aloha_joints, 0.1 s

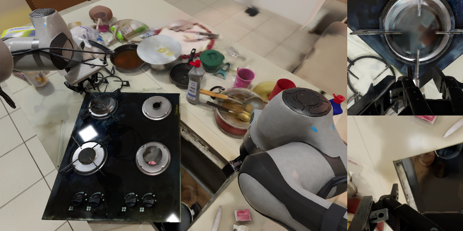R joints 21 -25 0 -159 0 134 -9, 338 -203 185, 0 0 -100, -50 87 0, 88. L joints 5 31 0 -96 0 129 -41, 678 388 130, 2 -1 -100, -72 70 -2, 35. Camera 150 0 764, 54 2 -84, 4 -100 0
[0.091, 0.549, -0.003, -1.676, -0.006, 2.247, -0.707, 0.40, 0.361, -0.439, -0.003, -2.775, -0.002, 2.343, -0.163, 1.00]

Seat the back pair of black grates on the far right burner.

[0.090, 0.529, -0.002, -1.651, -0.005, 2.206, -0.709, 0.40, 0.361, -0.439, -0.003, -2.775, -0.002, 2.343, -0.163, 1.00]
